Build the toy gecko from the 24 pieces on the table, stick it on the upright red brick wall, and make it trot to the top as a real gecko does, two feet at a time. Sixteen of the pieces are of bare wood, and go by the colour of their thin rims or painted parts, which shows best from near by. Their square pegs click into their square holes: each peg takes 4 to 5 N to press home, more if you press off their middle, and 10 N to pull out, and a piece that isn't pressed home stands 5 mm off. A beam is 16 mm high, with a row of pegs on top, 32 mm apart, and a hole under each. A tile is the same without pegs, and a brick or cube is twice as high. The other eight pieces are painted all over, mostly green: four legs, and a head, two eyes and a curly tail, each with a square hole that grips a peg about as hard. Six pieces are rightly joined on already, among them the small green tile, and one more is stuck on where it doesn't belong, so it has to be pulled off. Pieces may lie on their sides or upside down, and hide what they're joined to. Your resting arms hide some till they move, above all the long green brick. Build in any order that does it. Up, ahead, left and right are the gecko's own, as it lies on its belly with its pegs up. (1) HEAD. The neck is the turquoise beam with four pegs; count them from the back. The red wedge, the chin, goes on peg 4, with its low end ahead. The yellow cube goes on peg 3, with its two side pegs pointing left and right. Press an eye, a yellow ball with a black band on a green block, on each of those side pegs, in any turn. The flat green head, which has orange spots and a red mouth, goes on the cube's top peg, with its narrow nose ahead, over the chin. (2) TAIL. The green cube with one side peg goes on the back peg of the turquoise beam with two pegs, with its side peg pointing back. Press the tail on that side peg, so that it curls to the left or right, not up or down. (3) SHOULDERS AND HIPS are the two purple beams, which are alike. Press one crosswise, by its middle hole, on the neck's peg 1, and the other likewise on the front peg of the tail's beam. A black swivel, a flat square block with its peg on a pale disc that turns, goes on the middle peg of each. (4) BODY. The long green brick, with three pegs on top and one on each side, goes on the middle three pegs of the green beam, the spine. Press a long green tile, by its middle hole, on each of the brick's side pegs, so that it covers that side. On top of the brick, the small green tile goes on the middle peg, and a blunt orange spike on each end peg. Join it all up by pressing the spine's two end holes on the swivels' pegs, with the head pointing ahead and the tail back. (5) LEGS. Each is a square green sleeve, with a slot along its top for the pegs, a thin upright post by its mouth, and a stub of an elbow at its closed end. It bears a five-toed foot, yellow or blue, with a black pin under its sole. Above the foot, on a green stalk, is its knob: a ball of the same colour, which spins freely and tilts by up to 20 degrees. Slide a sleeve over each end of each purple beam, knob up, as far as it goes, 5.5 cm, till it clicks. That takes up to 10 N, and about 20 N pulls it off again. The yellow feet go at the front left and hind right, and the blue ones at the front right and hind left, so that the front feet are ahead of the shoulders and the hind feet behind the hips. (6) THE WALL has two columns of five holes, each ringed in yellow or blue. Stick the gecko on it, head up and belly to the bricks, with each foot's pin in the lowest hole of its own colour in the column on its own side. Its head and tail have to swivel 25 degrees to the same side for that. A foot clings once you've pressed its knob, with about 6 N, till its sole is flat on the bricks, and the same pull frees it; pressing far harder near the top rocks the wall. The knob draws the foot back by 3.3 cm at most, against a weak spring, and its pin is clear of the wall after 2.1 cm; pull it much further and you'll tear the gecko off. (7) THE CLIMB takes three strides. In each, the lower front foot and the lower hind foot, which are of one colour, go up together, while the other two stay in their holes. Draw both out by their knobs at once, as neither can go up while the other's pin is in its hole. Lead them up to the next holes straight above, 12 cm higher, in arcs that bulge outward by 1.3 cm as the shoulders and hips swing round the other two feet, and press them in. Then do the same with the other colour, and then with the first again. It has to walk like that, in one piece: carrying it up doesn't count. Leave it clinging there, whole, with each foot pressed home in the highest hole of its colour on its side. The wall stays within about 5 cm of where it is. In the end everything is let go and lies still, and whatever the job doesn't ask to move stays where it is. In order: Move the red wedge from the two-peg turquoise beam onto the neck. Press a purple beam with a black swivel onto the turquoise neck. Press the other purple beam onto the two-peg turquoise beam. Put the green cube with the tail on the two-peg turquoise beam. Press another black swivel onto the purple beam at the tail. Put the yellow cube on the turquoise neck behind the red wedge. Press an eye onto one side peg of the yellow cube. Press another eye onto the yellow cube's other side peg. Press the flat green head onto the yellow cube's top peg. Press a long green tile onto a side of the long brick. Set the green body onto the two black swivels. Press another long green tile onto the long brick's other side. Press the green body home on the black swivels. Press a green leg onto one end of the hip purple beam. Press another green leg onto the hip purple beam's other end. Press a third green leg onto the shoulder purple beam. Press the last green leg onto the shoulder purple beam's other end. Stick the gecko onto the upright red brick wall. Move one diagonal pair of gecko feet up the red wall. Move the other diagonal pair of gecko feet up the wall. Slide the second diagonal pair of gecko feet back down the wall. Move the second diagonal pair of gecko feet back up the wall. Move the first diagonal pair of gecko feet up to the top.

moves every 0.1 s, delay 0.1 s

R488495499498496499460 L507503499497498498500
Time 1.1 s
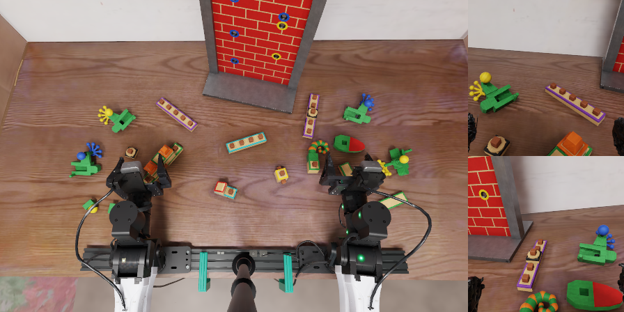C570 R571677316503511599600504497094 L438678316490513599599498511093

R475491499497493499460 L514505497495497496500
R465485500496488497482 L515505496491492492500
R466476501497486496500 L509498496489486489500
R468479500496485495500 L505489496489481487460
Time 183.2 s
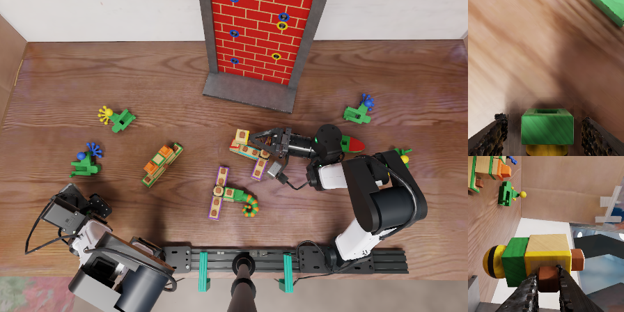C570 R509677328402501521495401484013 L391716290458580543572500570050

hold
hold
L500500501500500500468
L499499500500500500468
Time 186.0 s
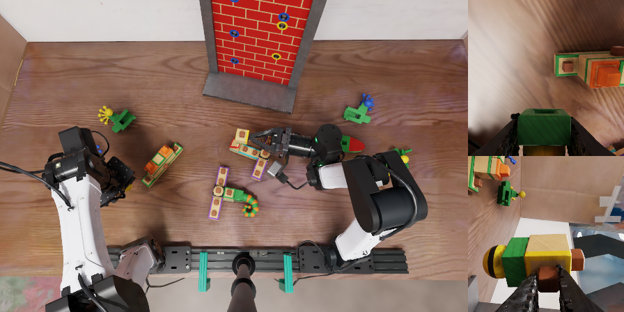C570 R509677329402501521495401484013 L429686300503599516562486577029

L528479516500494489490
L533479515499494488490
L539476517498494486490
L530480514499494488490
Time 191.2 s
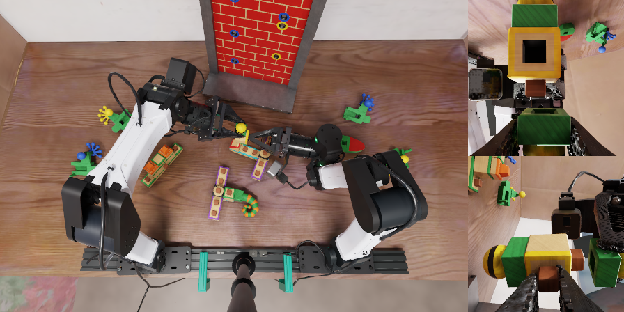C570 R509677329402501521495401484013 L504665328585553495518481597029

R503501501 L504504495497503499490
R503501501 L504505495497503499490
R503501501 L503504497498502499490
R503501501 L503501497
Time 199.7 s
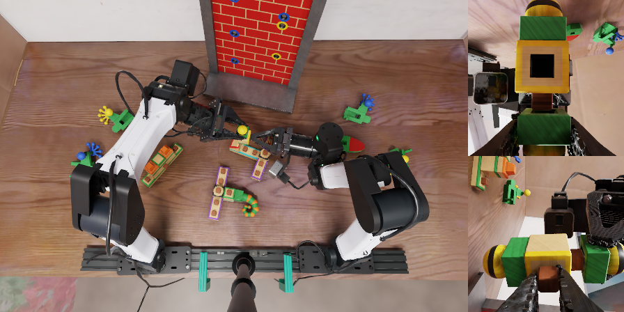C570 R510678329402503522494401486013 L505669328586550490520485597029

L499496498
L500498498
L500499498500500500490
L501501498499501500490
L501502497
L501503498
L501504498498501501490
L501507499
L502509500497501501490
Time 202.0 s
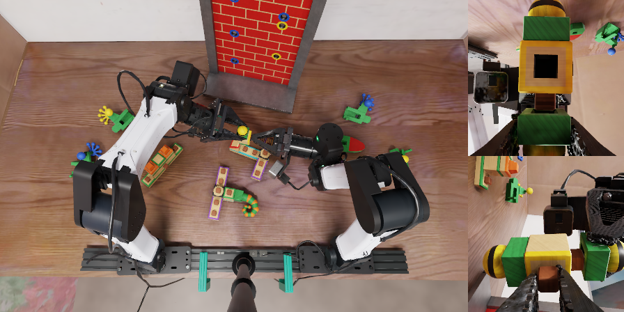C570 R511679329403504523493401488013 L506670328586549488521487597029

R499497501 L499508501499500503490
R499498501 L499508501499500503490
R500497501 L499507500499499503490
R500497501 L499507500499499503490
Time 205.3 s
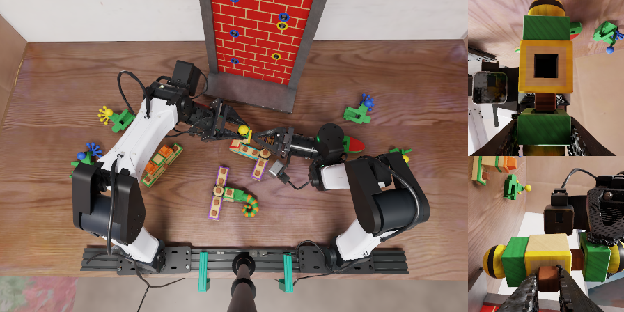C570 R511679330403503524493401485013 L506670329586549489521485597029

R498498500 L502496497
R498498500 L502496497
R498498500 L502496497
R498498500 L502496497
R498498500 L501496497
R499498501 L500496499
R500499502 L499492500
R500499503 L499492500
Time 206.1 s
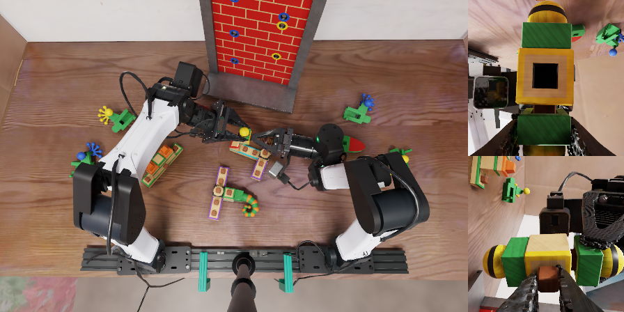C570 R510678329403503523494401484013 L507671328585551489522485596029

R500499503 L499495501500501497490
R500499503 L499498502
R500499503 L499501502499501497490
R500499503 L499503503498501497490
R500499503 L499501502499501497490
R500499502 L499497502500501497490
R500498502 L499498502500501497490
R500498502 L499501502499501497490
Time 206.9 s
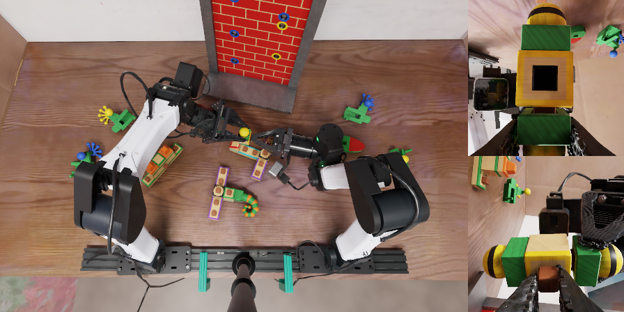C570 R510679329403503523493401486013 L507671328585551488522485596029

R500498502 L499503503498501497490
R500498502 L499504503498501497490
R500498502 L500504503498501497490
R500497502 L499503502498501497490
R500497502 L499503502498501497490
R500498502 L499503502498501497490
R500498502 L499503502498501497490
R500498502 L499503502498501498490
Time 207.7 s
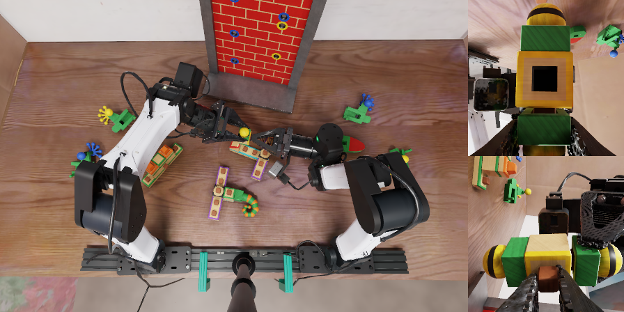C570 R510679329403503523493401486013 L507672328586550488522486596029

R500498501 L500502502
R500498501 L500501502
R500498501 L500501503
R500498501 L500501503
R500498501 L500500503
R500498501 L500500502
R500498501 L500500502
R500498501 L500500502
R500498501 L500500503
R500498501 L500500503
R500498501 L500500502
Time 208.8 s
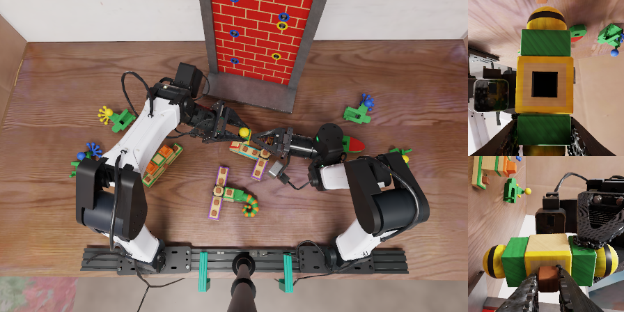C570 R510679329403503523493401486013 L507672328586549487522486596029

R500498501 L500500502
R500498501 L500500502
L500500502500500499517
L500500502500500499517
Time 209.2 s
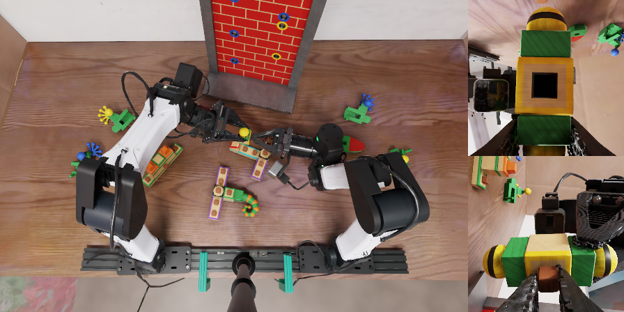C570 R510678329403503523494401485013 L507672328586549487522486596033

L500500502499500499511
R501511497495500499490 L500496500
R502513497495500499490 L500495500
R502512498495500499490 L500494501
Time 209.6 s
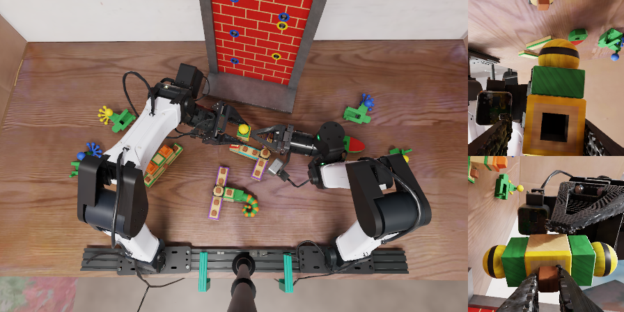C570 R510675330403501523494402480013 L506674329585550487522488597043

R502513498495500499490 L500494501
R502513498495500499490 L501494501
R502513498495500499490 L495490502
R502512498495500499490 L488487503
R502513499495501499490 L484483505502501497500
R503512501495503499490 L483480509504500496500
R504512503495503499490 L483477511506500496500
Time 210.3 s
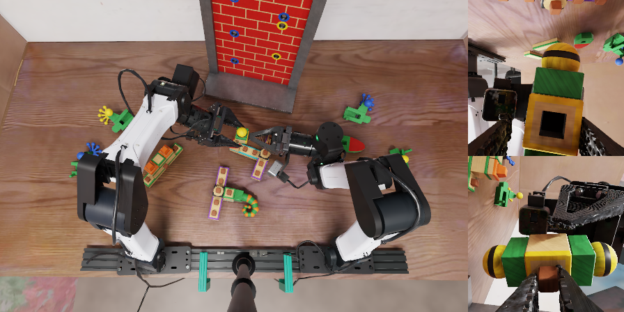C570 R509675328402501519495402481013 L503674327584551484523493597044

R505512503495504499490 L483475511507500495500
R505512504495504499490 L478482509511505498500
R505512503495503499490 L474489507516509502500
R505512501495502499490 L472495508522513505500
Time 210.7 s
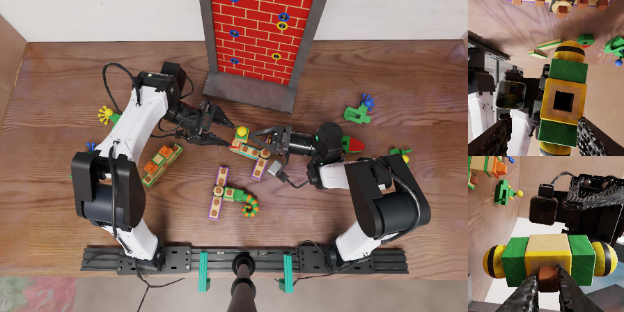C570 R509675329402501521495402481013 L496671326583552481525496597044

R504512500495501498490 L471497508525515507500
R504512500495501498490 L471498507526516508500
R504510500497501499490 L470500507525517509500
R504508500 L470500506525517510500
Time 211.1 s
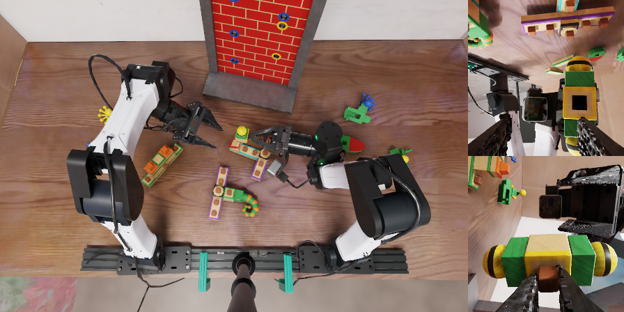C570 R509676329402502521494402483013 L487673325575563478539485591044

R504509499 L470500506525516510500
R504510499497501499490 L469499505524516510500
R504511499496501499490 L468497503523516511500
R504513501492505497490 L465495501523516512500
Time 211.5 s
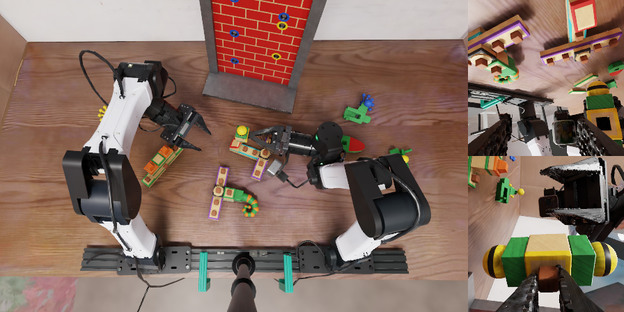C570 R509675329402501522495402482013 L478678325563575478556476579044

R504516502487509495490 L463495499522517512500
R504513502486513493490 L473493499517512508500
R504510501487516493490 L484493500512508505500
R503512499486516492490 L493491500508504501500
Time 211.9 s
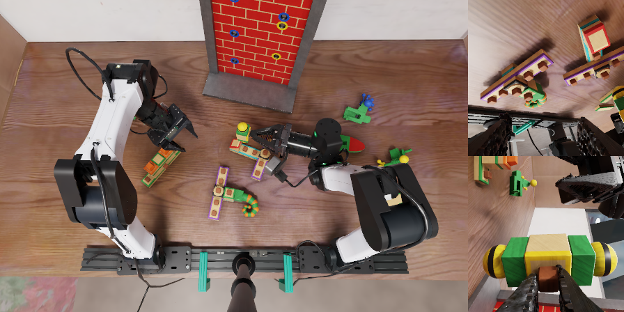C570 R510678331405510530489401498013 L469680325551584482570472566044

R504515500484517491490 L496489501507501499500
R505515501483518491490 L498488502506500499500
R505513502483518492490 L498487502506500498500
R505511504483518492490 L498487503506500498500
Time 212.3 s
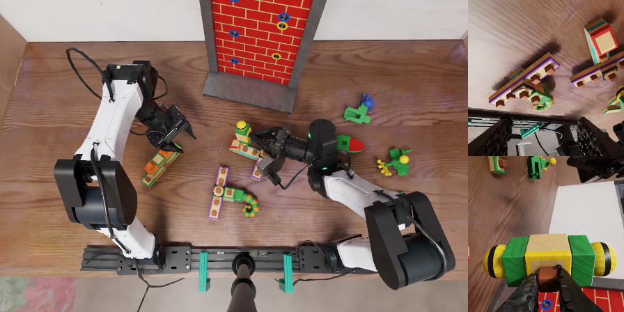C570 R510680331413526542481404519013 L468680324548585481572473564044

R504509506484518493490 L499487503506499498500
R503503509485519493490 L499487503506499498500
R503502509485519494490 L499487503506499498500
R504502509484519494490 L499487503506499498500
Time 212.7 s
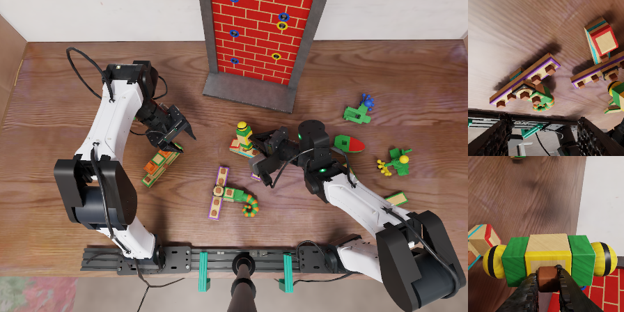C570 R510684331427545551476413544013 L468680324548586481573473563044

R504503508484519494490 L499487503506499498500
R504502507484519494490 L499487503506499498500
R503501507485519494490 L499488503505499498500
R503502507484519494490 L500491502503499498500
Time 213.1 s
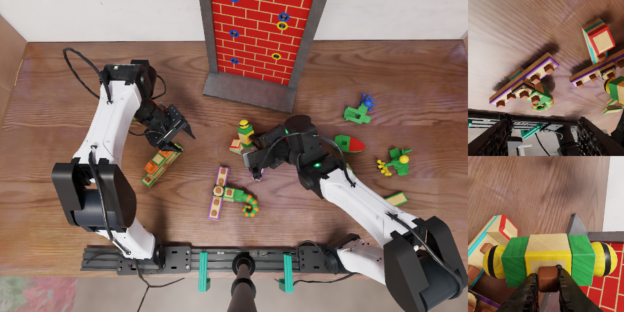C570 R511686332439560553478424561013 L468679324548586483572472563044

R502504507484518494490 L501495502
R502509506482518494490 L502496503
R502511505482518494490 L502496503
R501511505482519494490 L502496502
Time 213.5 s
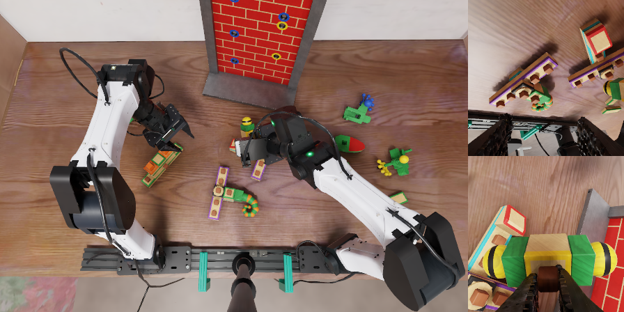C570 R512686333456575550486440579013 L467678324548586484572471563044

R500510504482519494490 L502496503
R500511504482519494490 L502496502
R500511503482518494490 L502496503
R500511503482518494490 L502496503
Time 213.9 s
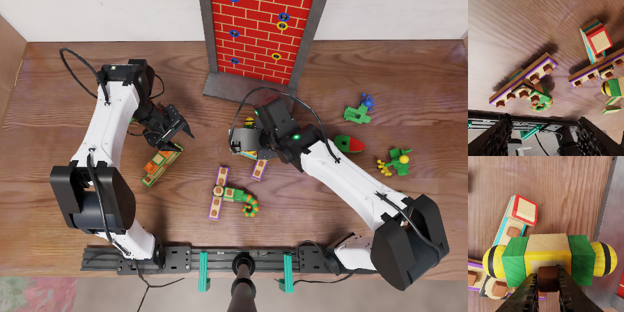C570 R513687333470586542496455589013 L467678324548586484572471563044

R499512502482518494490 L502496503
R498512502482518494490 L502496502
R497513501482518494490 L502496502
R497513501482518494490 L502496502
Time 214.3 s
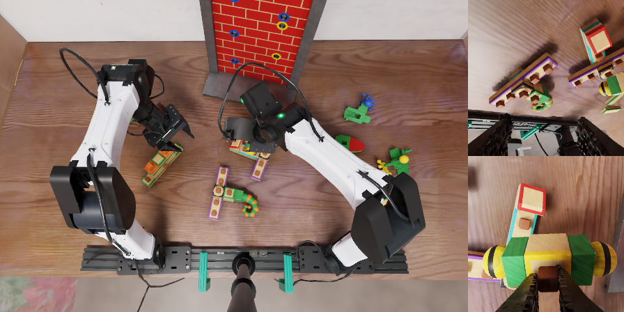C570 R513689334484595528510473596013 L467678324549586484572471563044

R497514500482518493490 L502496502
R496515499482518493490 L502496502
R495516499482518494490 L501496502
R494519498485514495490 L501497502
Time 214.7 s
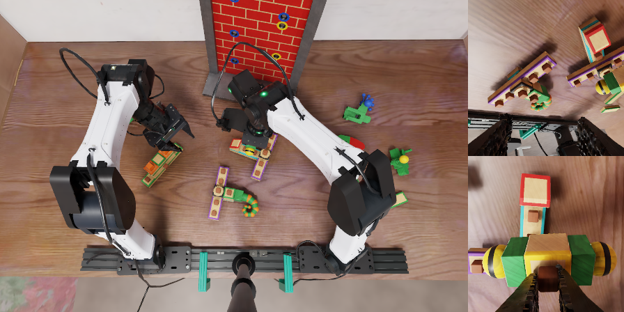C570 R513690334498599510528491596013 L468678324549586485572470563044

R493522498488511497490 L501497502
R494521496491508498490 L500498502
R494519494492504499490 L500498502
R494518493493502500490 L500498502
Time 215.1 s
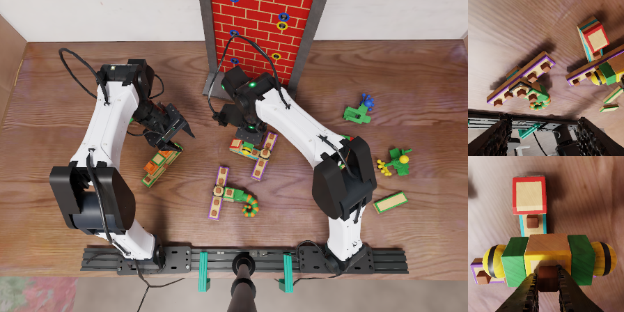C570 R512694336501600505537495593013 L468678324550585485571470563044

R494518493494500500490 L500498502
R494519492494500500490 L500498502
R493520493494500500490 L500498502
R496520491493500499490 L500498502
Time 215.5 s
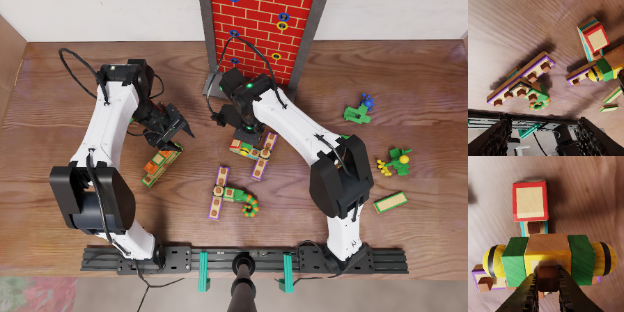C570 R510696336501600505538495592013 L468677325550585485571469563044

R498518491493499499490 L500498502
R498516492494499500490
R498515492494499500490
R499515491494499500490
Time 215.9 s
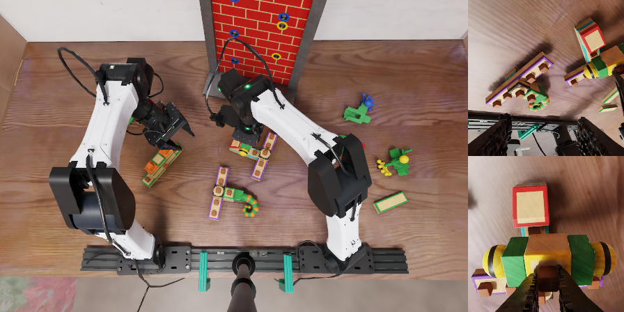C570 R510697336501600504539495592013 L468677325550586486571469563044

R499515490493499499490
R499515490493499499490
R499515490493499499490
R500515490493499499490
R500515490493499499490
R500515490493499499490
R500515490493499499490
R500515490493499499490
R500513491494499499490
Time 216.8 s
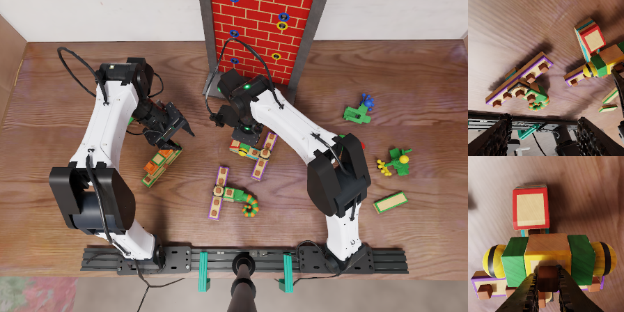C570 R509698336501600504539496592013 L468677325550586486571469563044

R500509492496499500490
R501505494
R502504494
R502503495
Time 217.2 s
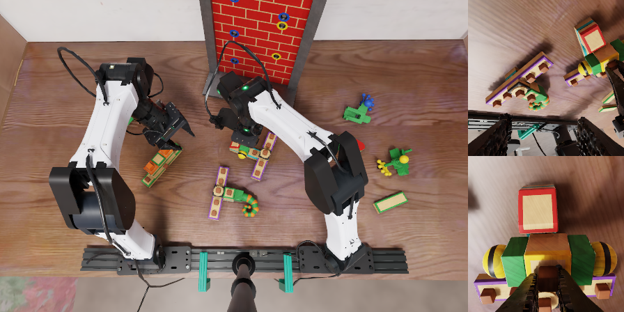C570 R509700335501600501538499592013 L468677325550586486571469563044

R502503495
R502502496
R502502496
R502502496
R502502496
R502502496
R502502496
R502502496
R502502496
R502502496
R501501497
hold
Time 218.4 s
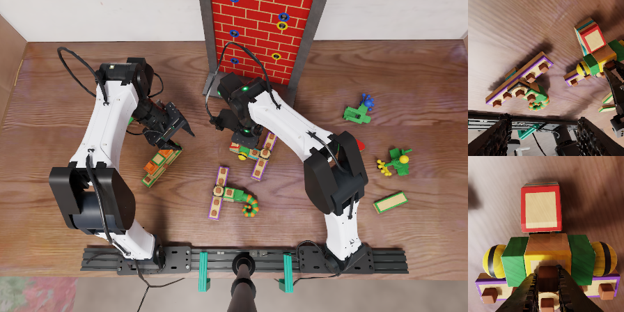C570 R509700334501600499538500592013 L468677325550586486571469563044

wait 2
R498502500
R497504500
R496506500499499500490
R496506500
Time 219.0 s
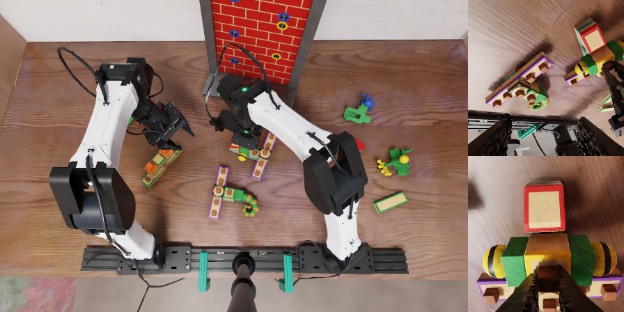C570 R509701333501600499538500593013 L468677325550586486571469563044

R498508501
R498508502499500500490
R499508502
R499508501
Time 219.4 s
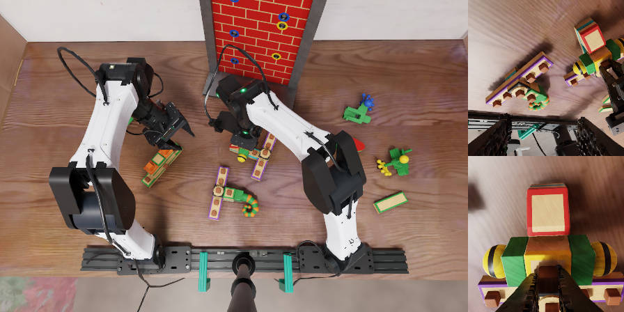C570 R508702333501600498538501593013 L468677325550586486571469563044

R499506502
R500505502
R500504502
R500504502
R500504502
R500504502
R500505502
R500504502
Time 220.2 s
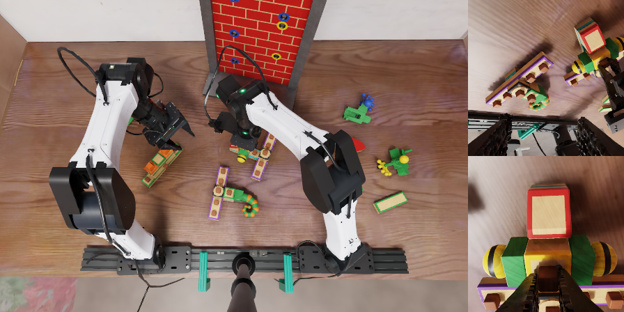C570 R508703333501600498538502593013 L468677325550586486571469563044

R500503501
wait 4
R500495501501500500490
R499490502502500501490
R498490502503500502490
R498490503503500502490
R498490503503500502490
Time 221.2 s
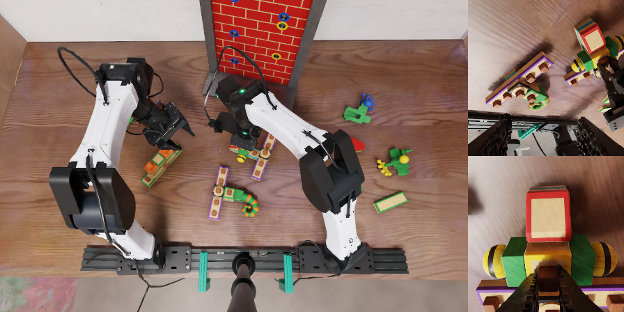C570 R508703333501600498538502593013 L468677325550586486571469563044

R497490503503500502490
R498494502502500502490
R499498502501500501490
R499500500500500500490
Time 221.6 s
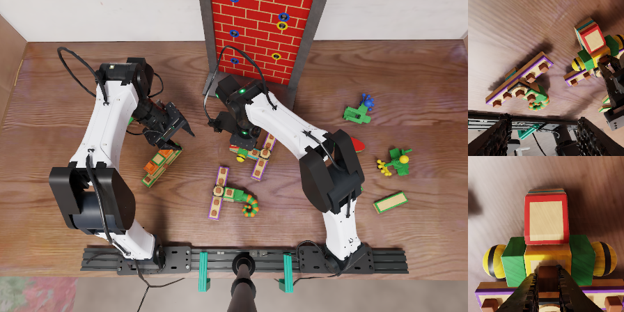C570 R508703334501600498538501593013 L468677325550586486571469563044

R500502500
R500504500499500499490
R501506499498500499490
R501507499
R501505500499500499490
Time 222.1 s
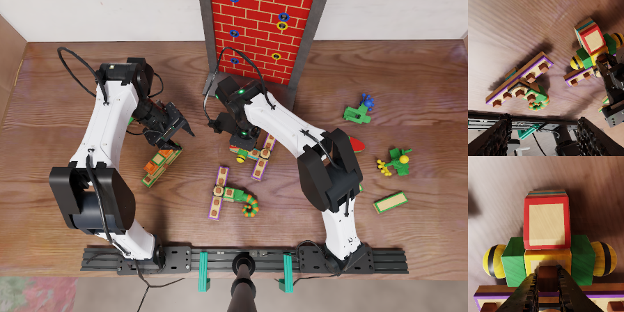C570 R508705334501600497538502593013 L468677325550585486571469563044

R501504500
R501504500
R501504500
R501504500
R501504500
R501503500
R501502500
hold
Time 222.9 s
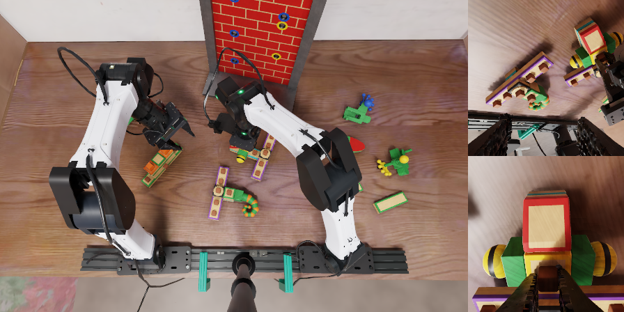C570 R508705334502600497538502593013 L468677325550585486571469563044

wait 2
R501501499
R501500499501500501490
R503508496499500499490
R506515493497500498490
R509521489495500496490
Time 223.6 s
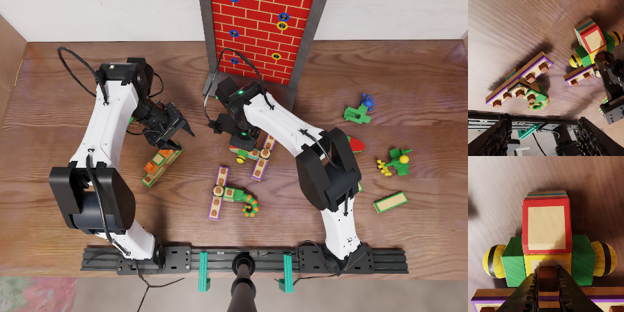C570 R508706334502600497538502593013 L468677325550585486571469563044

R511528486493500494490
R511528487493500494490
R511528487493500494490
R511528487493500494490
R508521490495500496490
R506514493497500497490
R504507496499500499490
R501500499501500500490
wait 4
R501501499
R501501499
R501501499
R501501499
R501501499
hold
hold
hold
R501501499
R501488499500503500490
R501475500500505500490
R499472505501512501490
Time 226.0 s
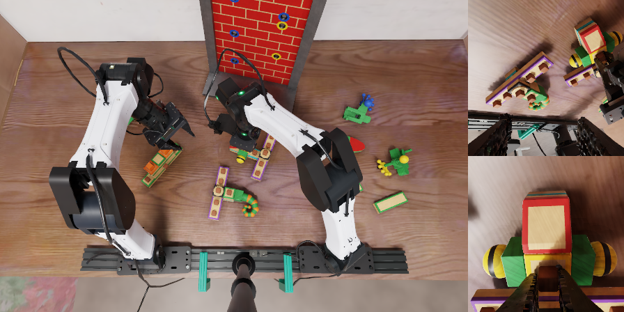C570 R509705332503600494538504592013 L468677325550585486571469563044

R494471514504519503490
R492475519506525503490
R493479517504527502490
R494481518504529502490
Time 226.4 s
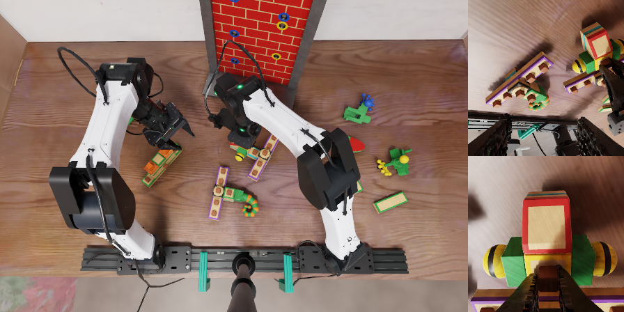C570 R507701334503600495551503586013 L468677325550585486571469563044

R494481520504529503490
R495481521505530503490
R496481522505530503490
R496482521504531502490 L506504494501506501500
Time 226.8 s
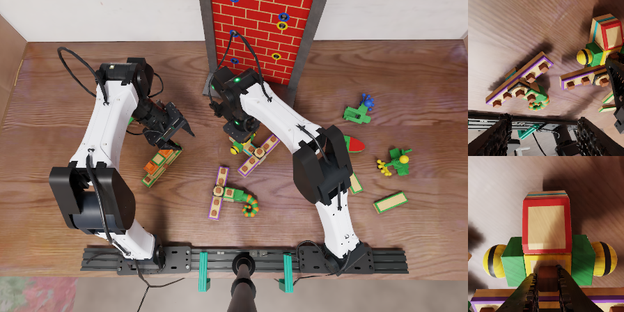C570 R506700338503600495571502570013 L468677325550585486571469563044

R496483521504531502490 L512507489502511501500
R496485521504531503490 L514509486503518502509
R497486520504530503490 L515510482504523503509
R498486519504530503490 L512510483505525503505
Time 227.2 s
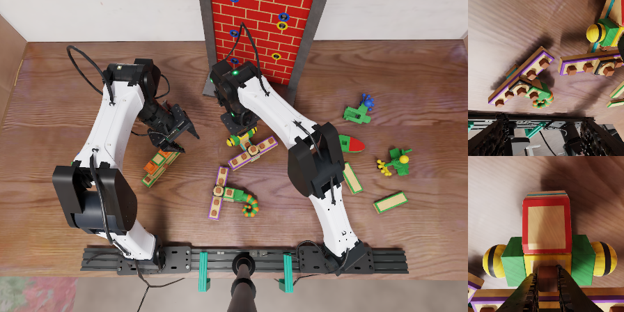C570 R504700342502600495589501546013 L472678323548586482579467552052

R497487519504530502490 L511512482506526504500
R497488517504530502490 L510512482506527504500
R498490517505531502490 L510512482506527504500
R499496514504526502490 L509511483506527504500
